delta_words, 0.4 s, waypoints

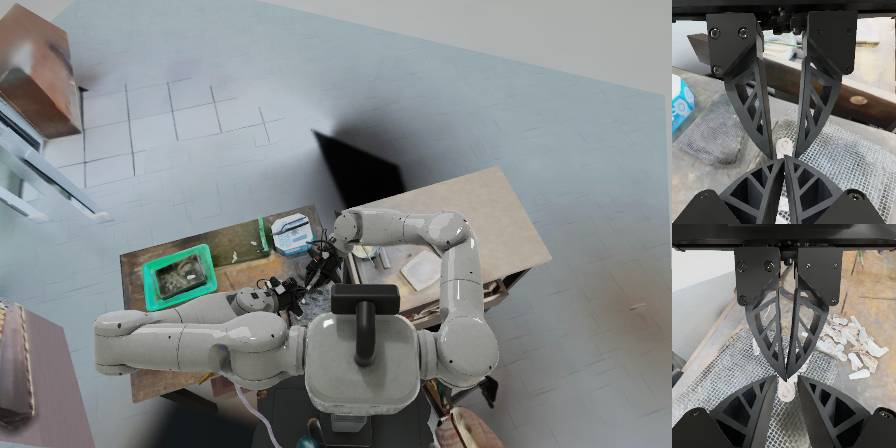R -73 1240 487, -53 71 -45, -64 1 77, 17. L -95 1245 468, 56 69 47, 65 0 -76, 8. Camera 1347, 0 87 50, 100 0 0

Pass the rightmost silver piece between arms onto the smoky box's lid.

R right 6 up 2 away 4 tipaway 0 open 8 L close 3
